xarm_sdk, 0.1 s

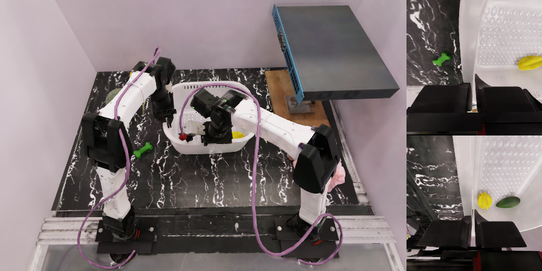R 272 -30 139, 10 14 -98, 99 7 11, 3. L 360 170 132, 10 -4 -99, 11 -99 6, 4. Camera -116 24 852, 50 2 -86, 0 -100 -2
right.set_servo_cartesian([271.9, -29.7, 138.6, 173.6, -7.7, 95.1])
right.set_gripper_position(31)
left.set_servo_cartesian([360.4, 169.8, 132.0, 176.8, -5.2, 6.9])
left.set_gripper_position(35)

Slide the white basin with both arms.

right.set_servo_cartesian([263.9, 6.6, 141.9, 174.3, -7.1, 91.6])
right.set_gripper_position(0)
left.set_servo_cartesian([364.9, 197.8, 140.3, 174.0, -6.5, 3.3])
left.set_gripper_position(0)
